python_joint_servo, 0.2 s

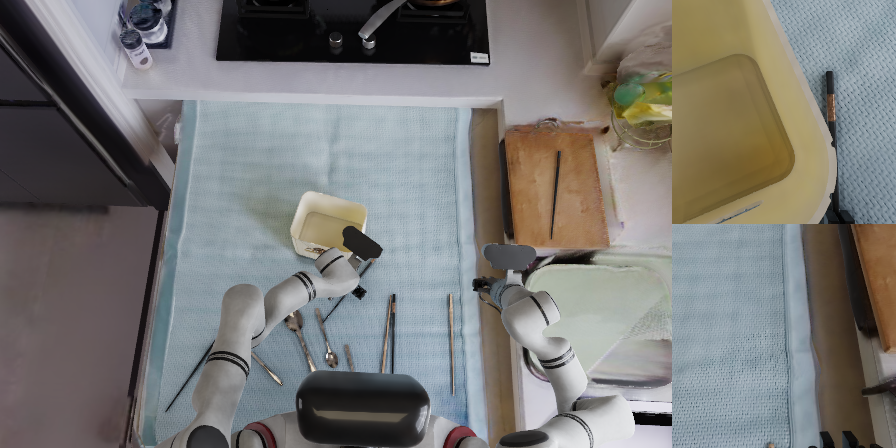R joints 17 94 -96 -111 -145 -92 210, 371 -291 144, 41 0 -91, 0 -100 0, 12. L joints -72 -117 138 38 116 57 -194, 383 15 9, 14 -10 -99, -61 -80 0, 5. Camera 37 22 1385, 35 2 -94, 3 -100 -1
right.servo_j([0.302, 1.634, -1.668, -1.941, -2.534, -1.612, 3.663])
right.gripper.move(0.012)
left.servo_j([-1.250, -2.046, 2.413, 0.663, 2.018, 1.002, -3.390])
left.gripper.move(0.005)

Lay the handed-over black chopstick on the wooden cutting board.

right.servo_j([0.299, 1.636, -1.671, -1.952, -2.537, -1.618, 3.667])
right.gripper.move(0.011)
left.servo_j([-1.250, -2.044, 2.412, 0.670, 2.016, 1.005, -3.392])
left.gripper.move(0.000)
